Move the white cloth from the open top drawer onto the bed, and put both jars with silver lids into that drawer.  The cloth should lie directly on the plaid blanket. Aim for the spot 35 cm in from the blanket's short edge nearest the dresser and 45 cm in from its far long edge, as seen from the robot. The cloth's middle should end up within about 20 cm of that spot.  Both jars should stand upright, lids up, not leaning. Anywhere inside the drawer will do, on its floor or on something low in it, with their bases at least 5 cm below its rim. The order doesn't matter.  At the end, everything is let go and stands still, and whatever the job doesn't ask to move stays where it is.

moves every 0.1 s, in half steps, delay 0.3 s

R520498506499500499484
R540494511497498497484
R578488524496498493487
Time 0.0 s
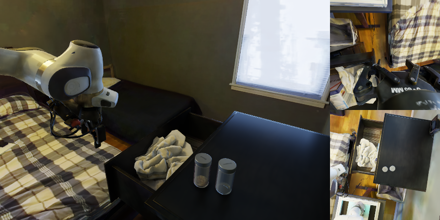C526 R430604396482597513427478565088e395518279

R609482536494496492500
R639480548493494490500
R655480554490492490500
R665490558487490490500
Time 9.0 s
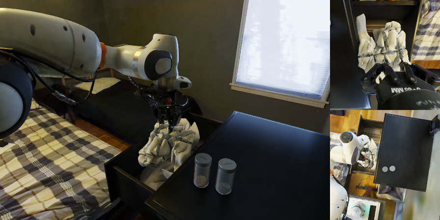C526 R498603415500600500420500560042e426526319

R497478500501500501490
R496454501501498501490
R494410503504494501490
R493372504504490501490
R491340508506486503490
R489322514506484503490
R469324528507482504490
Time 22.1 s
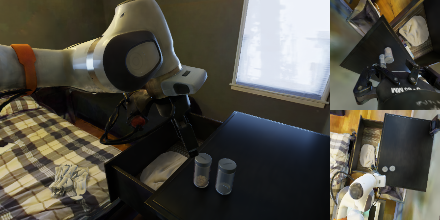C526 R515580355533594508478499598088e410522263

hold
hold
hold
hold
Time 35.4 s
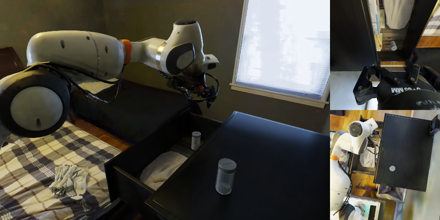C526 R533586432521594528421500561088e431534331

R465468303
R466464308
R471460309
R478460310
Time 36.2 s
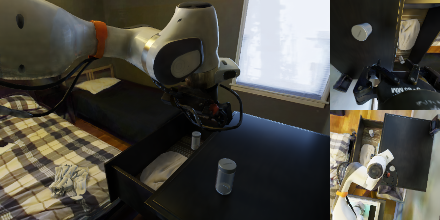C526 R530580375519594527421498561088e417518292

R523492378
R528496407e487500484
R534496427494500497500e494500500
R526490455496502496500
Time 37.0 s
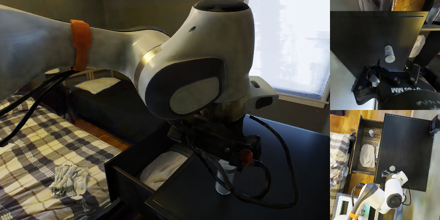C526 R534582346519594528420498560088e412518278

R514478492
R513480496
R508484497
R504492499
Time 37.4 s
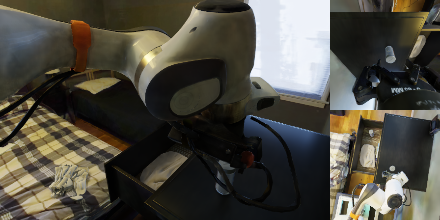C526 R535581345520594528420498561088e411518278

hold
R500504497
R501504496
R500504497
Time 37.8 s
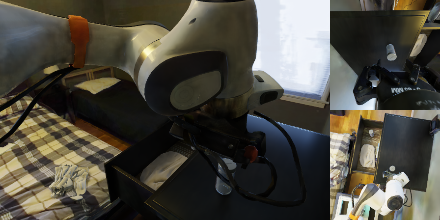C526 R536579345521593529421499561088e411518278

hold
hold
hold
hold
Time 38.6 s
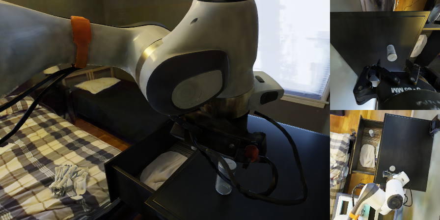C526 R536579344521594527421500561088e412518279

R507542513
R513568521
R517588531
R518590533
R515584533
R513566527507498499500
R510550524507498499500
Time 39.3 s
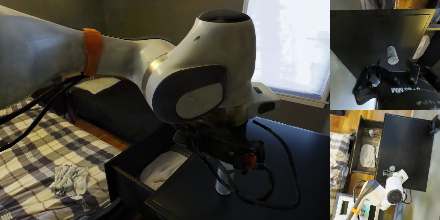C526 R538589347520595525421501561088e414518282

R506530517508498497500
R504518513508498497500
R501510510508498497500
R500506508508498497500
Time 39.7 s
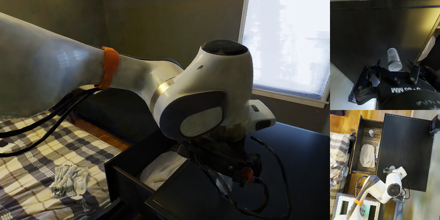C526 R539597349519595524421501562088e417518286

R499506510508498497500
R499506510508498497500
R497506508507498499500
R496504504
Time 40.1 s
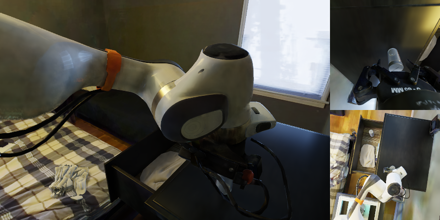C526 R540598350520595524421501562088e417518287

R494500503
R496498501
R496496501
R497496500
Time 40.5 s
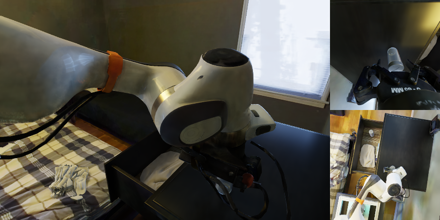C526 R540599351520594527421500561088e418518287

R497496500
hold
hold
hold
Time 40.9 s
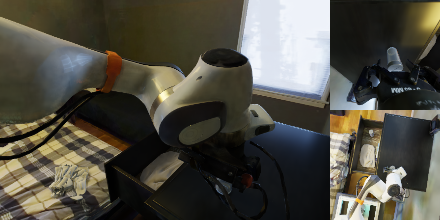C526 R540598351520594528421499561088e417518286

hold
R501502499499500499460
R501502499499500499460
R501500499499500499460
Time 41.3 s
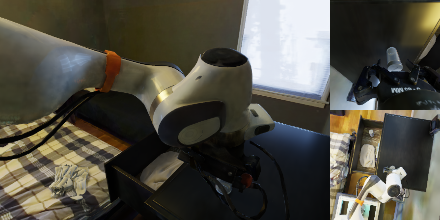C526 R539598351520594528421499561088e417518286

R501500499499500499460
R501500499499500499460
R501500499499500499460
R501500499499500499460
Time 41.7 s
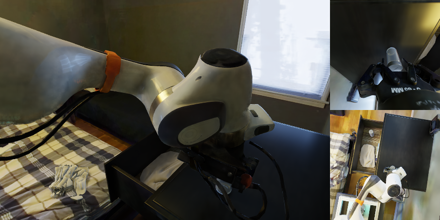C526 R539598351520594528421499561054e417518286

R501500499499500499460
R501500499499500499460
hold
hold
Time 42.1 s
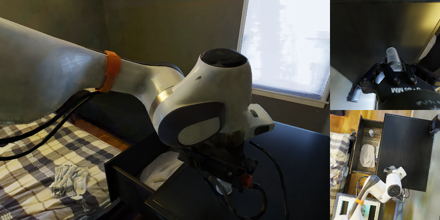C526 R540598351521594528421500561045e417518286

hold
hold
R499482499
R499464499
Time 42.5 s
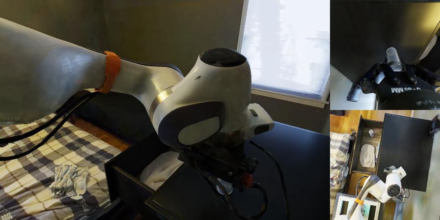C526 R540598351521594527420500560045e417518286

R499442499
R499426499
R499436499
R500456497
R500476497497502506490
R503488497497502506490
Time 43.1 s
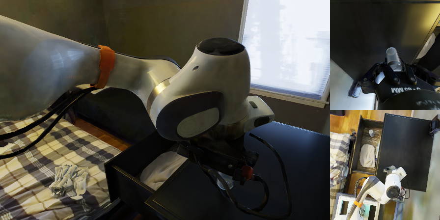C526 R539591351522593528420501560045e416518284

R503490497497502506490
R504488499497502506490
R507490499
R508494500
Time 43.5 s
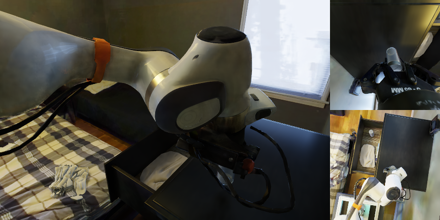C526 R539590351522593529420500560045e415518283

R508500500
R506504503
R503504503
hold
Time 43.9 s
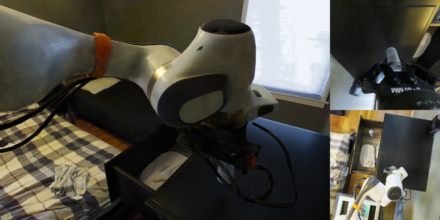C526 R539588350520594527420500560045e416518284

hold
hold
R497498500
hold
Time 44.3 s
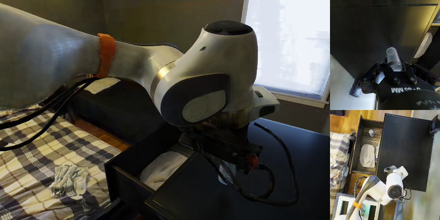C526 R540589351520594527420500561045e416518285

hold
hold
hold
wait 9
R494490517
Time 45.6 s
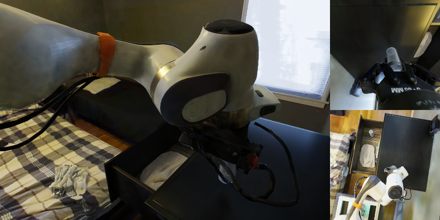C526 R540588351520594527420500560045e416518285

R491476534
R486466576
R483458610
R483470644
R486486664497506500490
R491502675497508500490
R497510678494508500490
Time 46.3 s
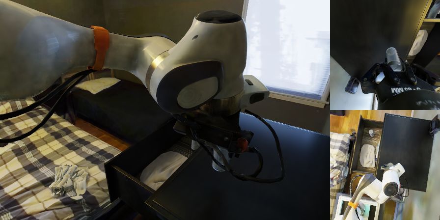C526 R535583363520593530419499558045e417518288

R501512680496508499490
R504510682496508499490
R504510682497508497490
R502510684497508497490
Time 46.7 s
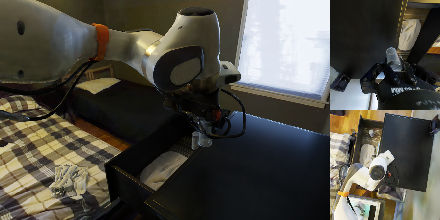C526 R529583388518594529419498558045e420519299

R502512684496506499490
R500516684496506499490
R502542678496506499490
R504568671496508499490
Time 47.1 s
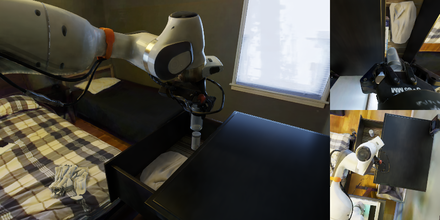C526 R526584414519594530419498558045e424524314

R508610639496508499490
R514642610496508499490
R521658572497506497490
R525662545500506494490
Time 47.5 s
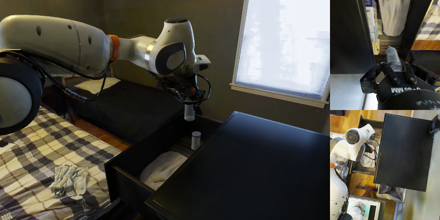C526 R522591437518594529419498558045e428532329

R523652528501506496490
R516646516501504496490
R510632510
R508622509
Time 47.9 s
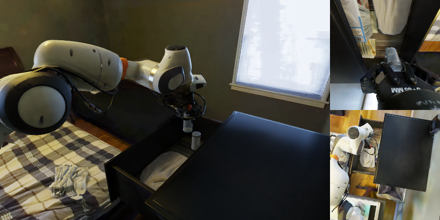C526 R524615446519595527420499559045e431540340

R508608506e521530518
R508598506e523530517
R510584504
R510574504
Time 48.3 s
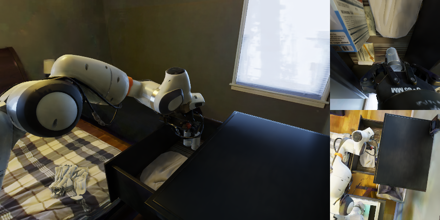C526 R524633447520595526420500560045e433545344

R507560504
R507550504
R506534503
R506522503
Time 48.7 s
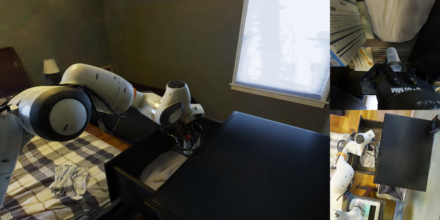C526 R525643447519595526420500560045e435548346

R506516503
R504512504
R504514504
R504514504
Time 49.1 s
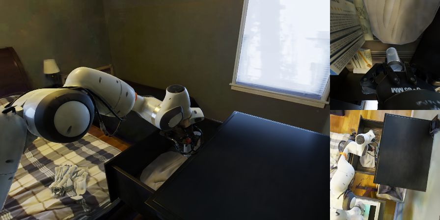C526 R525646447520594526420500560045e436549347

R504514501
R503510500
R500510497
R499510499
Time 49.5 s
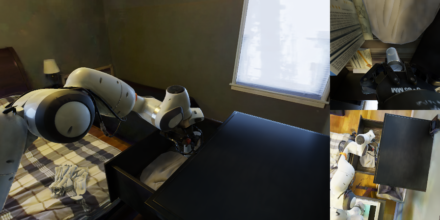C526 R526646447521594527420500560045e436549347

R497510497
R497510497
R497508497499500501540
R497506497499500501540
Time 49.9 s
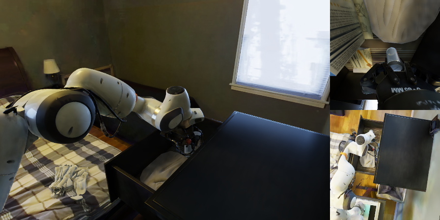C526 R526646448521594528420500560045e436550347

R497504497499500501540
R499498499500500500535
R499468499501500501525
R494444494503500500515
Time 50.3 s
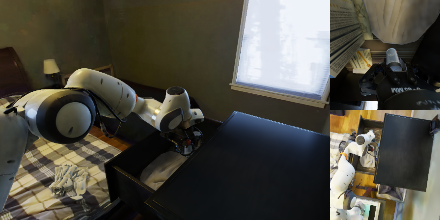C526 R525649447520594527420500560063e436550347

R489408486503500500506
R480378477
R470352462
R462336448
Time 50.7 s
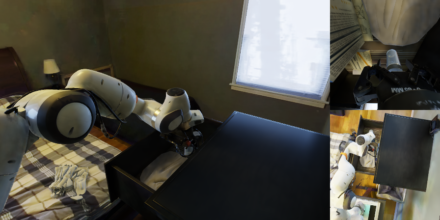C526 R526647447521594528420500560088e435548346

R459340442
R458350441494502503500
R462372445494504503500
R466390449493506501500
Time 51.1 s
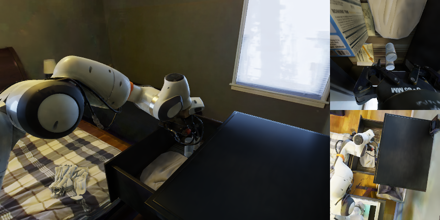C526 R523627445521593530419499559088e432541340

R472410455494506500500
R475424460494506500500
R482448467494506500500
R487466470494506500500
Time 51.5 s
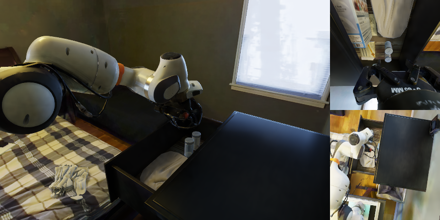C526 R519610440520593530419499558088e428534333

R492478475494506500500
R494482477494506500500
R494480480496506501500
R494478480496506501500
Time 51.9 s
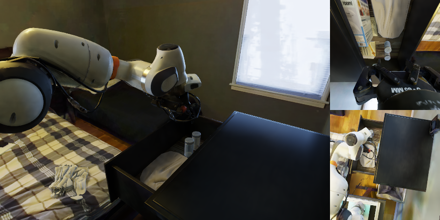C526 R518606439520593530419499558088e427531330

R494480483497506500500
R496484487
R497492494
hold
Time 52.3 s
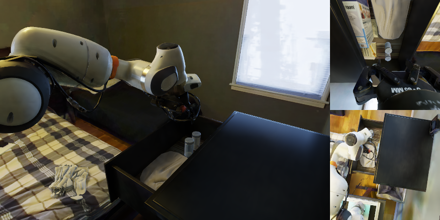C526 R518605437520594528420499560088e426531329

R500504500
R501506501
R501504501
hold
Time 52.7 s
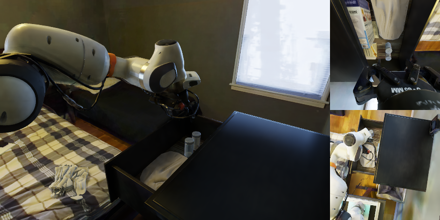C526 R517603436520594527421500561088e426530328

R503500503
R503498503
R503498503
R503498503
R503498503
R503498503
R503498503
R501498504
R501500504
R503500503
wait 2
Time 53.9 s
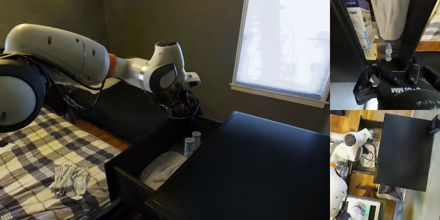C526 R517604436520594527421500561088e426530328

hold
hold
hold
hold
